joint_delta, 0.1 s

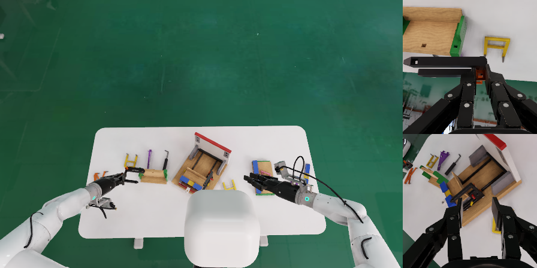R joints -93 25 101 62 -25 -53 28, 491 -201 243, 47 71 -53, 50 -71 -50, 38. L joints 66 -20 -60 -81 -111 -18 -81, 511 376 139, 57 -21 -79, 14 98 -16, 12. Camera 75 8 1393, 47 1 -88, 4 -100 1

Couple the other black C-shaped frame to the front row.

R490525489543496555524499 L446470485510492403512488
